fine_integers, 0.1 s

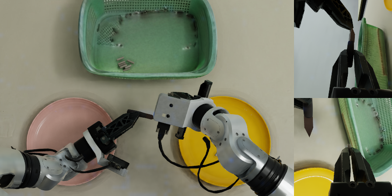R 342 -44 118, 52 53 -67, 84 -17 52, 4. L 294 31 109, 65 -76 10, 11 -4 -99, 11. Camera 81 -18 927, 30 3 -95, 11 -99 0
34208,-4412,11807,-20276,-20251,-12743,392,29414,3093,10910,-5746,17130,-18456,1085

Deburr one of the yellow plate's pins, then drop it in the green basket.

40331,-5441,11164,-21975,-18087,-12066,0,29385,3301,10704,-5710,17172,-18361,0
